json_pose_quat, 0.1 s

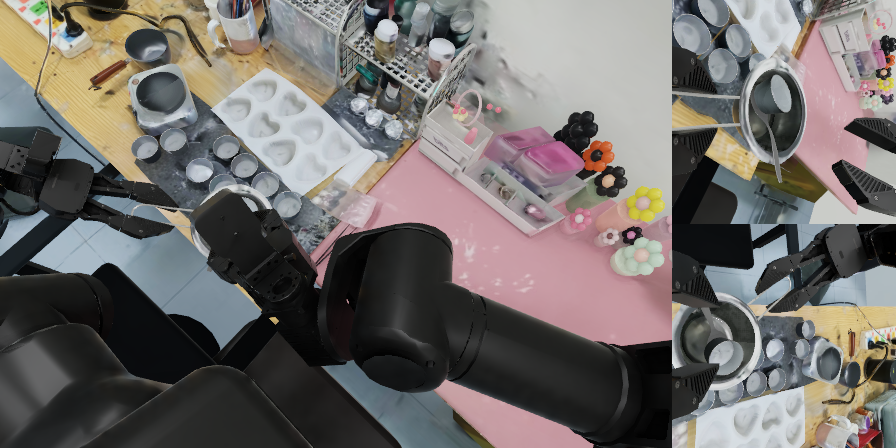R 206 237 217, 5 70 -71, 100 -8 0, 55. L 152 382 132, 50 -65 -57, -80 -60 0, 30. Camera 165 9 778, 25 23 -94, 68 -73 0
{"right": {"position": [0.206, 0.237, 0.217], "rotation": [0.260, -0.678, -0.628, -0.280], "gripper": 0.055}, "left": {"position": [0.152, 0.382, 0.132], "rotation": [0.205, 0.793, -0.397, 0.415], "gripper": 0.030}}

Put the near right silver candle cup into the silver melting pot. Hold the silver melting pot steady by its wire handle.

{"right": {"gripper": 0.096}, "left": {"position": [0.158, 0.409, 0.132], "rotation": [0.188, 0.807, -0.365, 0.424], "gripper": 0.000}}
